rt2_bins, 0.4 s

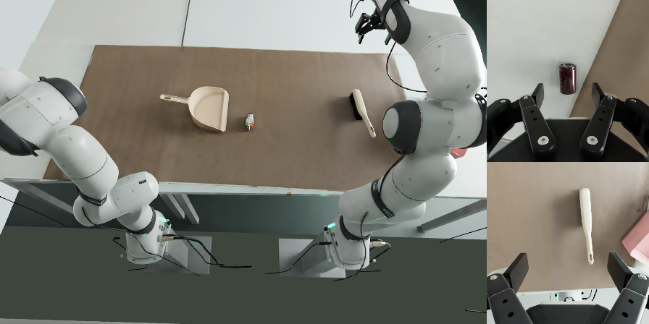R 548 -423 372, -2 -3 -100, -6 -100 4, 88. L 330 876 63, 0 0 -100, 30 -95 0, 66. Camera -276 13 1060, 44 1 -90, 3 -100 1

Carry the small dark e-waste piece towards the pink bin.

0 128 128 128 128 128 128 0 128 128 111 128 128 128 65
